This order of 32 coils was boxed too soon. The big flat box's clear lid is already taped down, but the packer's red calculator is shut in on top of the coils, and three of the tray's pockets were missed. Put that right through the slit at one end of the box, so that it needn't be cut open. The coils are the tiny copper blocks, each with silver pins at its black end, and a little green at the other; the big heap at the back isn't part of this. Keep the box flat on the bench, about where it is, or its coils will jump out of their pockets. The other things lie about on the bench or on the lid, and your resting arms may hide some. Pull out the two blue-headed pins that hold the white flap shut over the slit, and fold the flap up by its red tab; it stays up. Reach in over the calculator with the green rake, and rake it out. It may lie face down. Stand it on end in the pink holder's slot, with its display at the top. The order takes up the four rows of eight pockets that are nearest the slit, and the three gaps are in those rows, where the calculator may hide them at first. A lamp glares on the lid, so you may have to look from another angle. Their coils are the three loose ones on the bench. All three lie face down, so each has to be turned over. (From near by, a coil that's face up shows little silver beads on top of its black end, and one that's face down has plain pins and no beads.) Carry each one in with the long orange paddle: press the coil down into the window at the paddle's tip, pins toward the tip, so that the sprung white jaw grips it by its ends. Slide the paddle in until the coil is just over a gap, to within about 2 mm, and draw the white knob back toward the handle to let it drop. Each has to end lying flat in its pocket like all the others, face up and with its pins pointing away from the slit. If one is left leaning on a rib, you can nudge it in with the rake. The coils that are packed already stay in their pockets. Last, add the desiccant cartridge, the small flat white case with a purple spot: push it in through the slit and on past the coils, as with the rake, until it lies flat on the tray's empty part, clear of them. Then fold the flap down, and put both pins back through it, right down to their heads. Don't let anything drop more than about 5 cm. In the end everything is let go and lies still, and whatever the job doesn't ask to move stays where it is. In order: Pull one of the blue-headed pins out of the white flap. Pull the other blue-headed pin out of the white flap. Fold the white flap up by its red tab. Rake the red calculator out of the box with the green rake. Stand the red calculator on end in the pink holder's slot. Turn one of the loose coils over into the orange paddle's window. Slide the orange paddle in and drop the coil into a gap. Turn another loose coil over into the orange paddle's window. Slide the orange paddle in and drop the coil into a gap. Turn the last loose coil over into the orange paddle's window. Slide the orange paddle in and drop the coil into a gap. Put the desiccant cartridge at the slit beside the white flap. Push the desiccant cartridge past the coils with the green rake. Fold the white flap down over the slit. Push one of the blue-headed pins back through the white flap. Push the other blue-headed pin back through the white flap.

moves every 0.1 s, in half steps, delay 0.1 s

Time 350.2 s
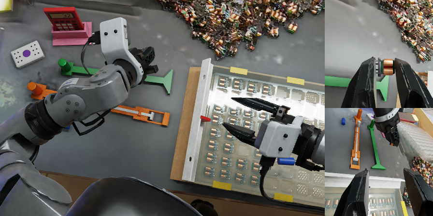C577 R524632282416533543527455586040e566615215 L491654317535567566589454500021e434633266

R484484499525492517500 L511472475507520477500e484510465
R483484497525492517500 L509472476507520477500
R483486497524492518500 L507470477507522477500
R483486497524492518500 L509472476507522477500
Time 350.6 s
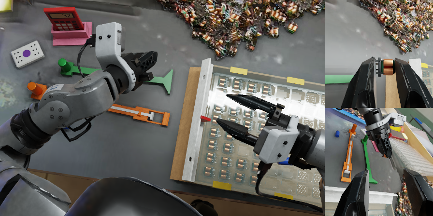C577 R521629282412518544529446579040e563621216 L493650313551558564581443486021e431634261

R483486497524492518500 L511472475507522477500
R484486494524492518500 L511472475507522477500e488502473
R484488494524492518500 L509472476505522478500e490504474
R482488495524492518500 L508474474504520476500
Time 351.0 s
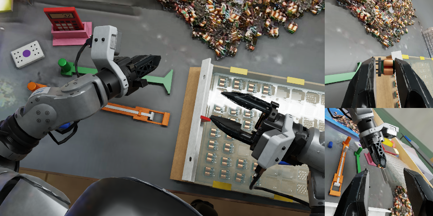C577 R518626283409502542531438572040e559626219 L495645310566547558570435472021e428633257

R482486495524492520500 L505476473505520478500
R482484495524492520500 L505476473505520478500
R485482496524492520500 L506474475507522477500
R485482496524492520500 L506474475507522477500
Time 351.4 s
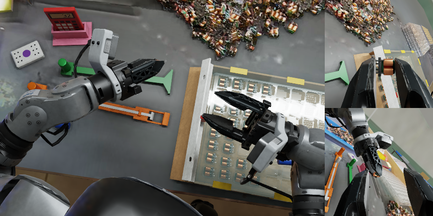C577 R515624283408487537536432564040e554630223 L498640306579534550556427461021e426633254

R485482496524492520500 L503478479506520480500
R482484495524492520500 L503478477504520480500
R482484495526492519500 L503480477504520480500e503508488
R484486494524492520500 L503480477503518479500e508512488
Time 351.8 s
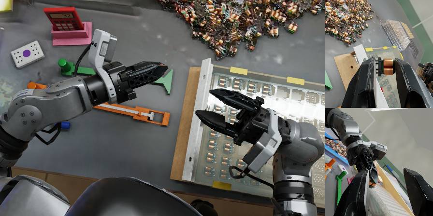C577 R512621283409471530541427555040e548632229 L499634302589520540540423450021e426632252

R491490495517494512500 L503480477503518479500
R497496497507498506500 L504476476506520480500
R496500495 L504476476506520480500
R493500494 L503476479505520478500
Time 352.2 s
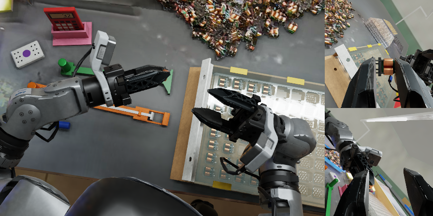C577 R512619283411463526545425549040e544633233 L501630298595507530524422442021e427634252

R491500495 L503476479505520478500
R491500495 L503478477505520478500
R491500495e507494501 L504480476503520479500e515514500
R490500493e508494503 L504480476502520479500e516514501
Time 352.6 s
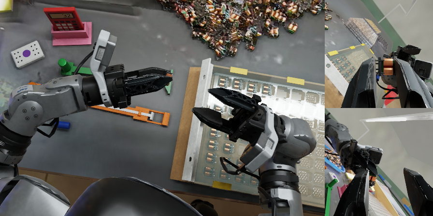C577 R512619283411463526545425548040e544633233 L502626294598493517506423436021e428635253

R490502493 L502482479502518481500
R491500495 L499486483502514486500
R493500494 L501486484500512487500
R493500494 L501486484500512487500
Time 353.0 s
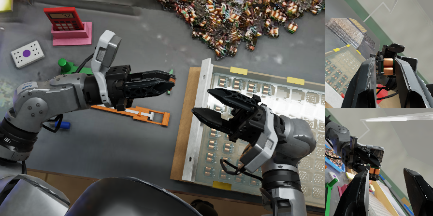C577 R512619283411463526545425548040e545632233 L503622291598483507492426433021e430636254

R493500494 L502488486500512487500
R493500494 L500490487499512487500
R491500495 L501490488499510489500
R491500495 L499490489498508490500
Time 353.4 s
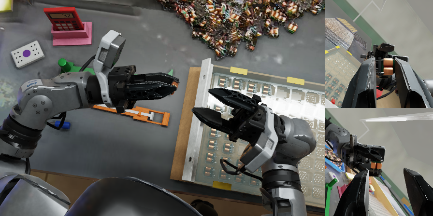C577 R512619283411463526545425548040e545632233 L504620289597477499482429432021e432637255

R491502495 L499494492499506492500
R491502495 L499494492499506492500
R491500495 L499492492498506490500
R490500493 L500490491498508490500
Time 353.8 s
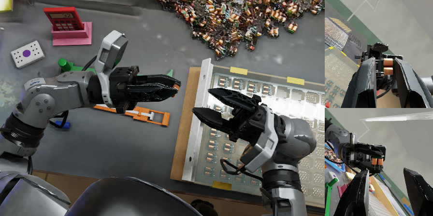C577 R512619283411463526545425548040e545632233 L505618287596473494476430432021e432637256

R490500493 L499490492498508490500
R490500493 L499492492499508492500
R490500493 L499492492499506492500
R490500493 L500492491500506491500
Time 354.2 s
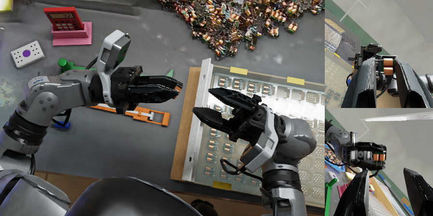C577 R512619283411463526545425548040e545632233 L505617286594469490470432433021e433638257

R490500493 L500490491499508489500
R490500493 L499490492499508489500
R490500493 L498494495497504493500
R490500493 L497498499496502495500
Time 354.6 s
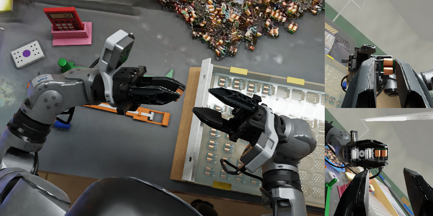C577 R512619283411463526545425548040e545632233 L506615284592465485465435433021e434638258

R490500493
R490500493
R490500493 L497500499
R494500496 L497498497
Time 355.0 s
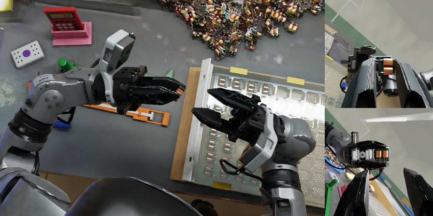C577 R511619283411463525545425549040e545632233 L506615284592464485464435433021e435638258

R497502497
L497498499
L497498499
L497498499
L497498499
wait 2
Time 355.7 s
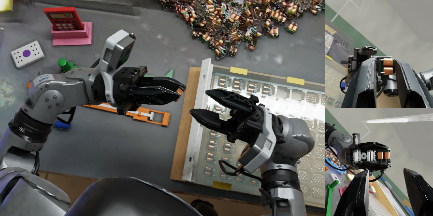C577 R511619282410463524544425549040e545632233 L506615284592464485464435433021e435638258

hold
hold
hold
hold
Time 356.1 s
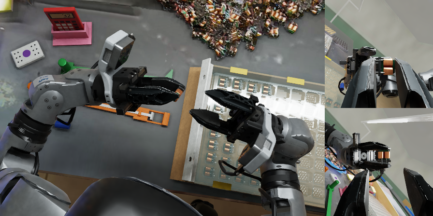C577 R511619282410463524544425549040e545632233 L506615284592463485463435434021e435638258

R487494501498500501493
R476490504496500502493
R469492503
R475494503
R481496502
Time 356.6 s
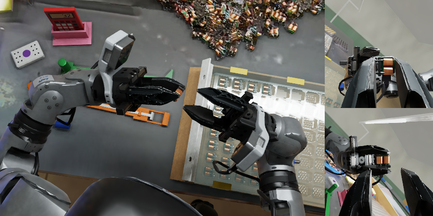C577 R507618283411462525546427550034e545633232 L506615284592463485463435434021e435638258

R483496501
R484494503500500500500
R488494503
R489494505
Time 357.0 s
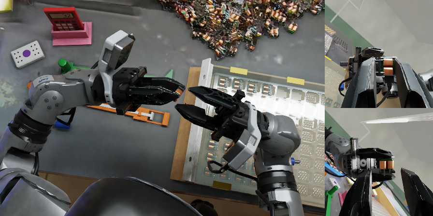C577 R504617283411462525545427551034e545633232 L506615284592463485463435434021e435638258

R489494505
R490492502
R494494501
R498496501
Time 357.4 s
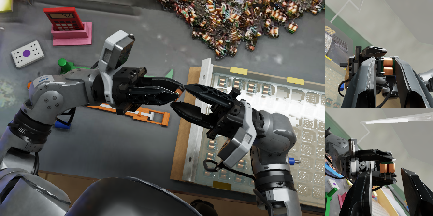C577 R503616284411462525545427551034e544633232 L506615284592463485463435434021e435638258

hold
hold
R501498502500502500476
R501498502500502500476
